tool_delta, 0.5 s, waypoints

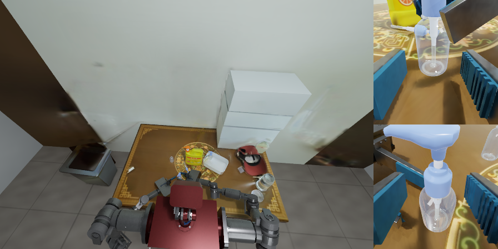R -38 1180 511, -82 42 39, 43 0 90, 50. L -72 1213 491, 76 24 60, 62 0 -78, 48. Camera 1245, 1 73 68, 100 -1 0

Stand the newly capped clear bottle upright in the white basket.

R495503503499487500501 L499500488501500500501
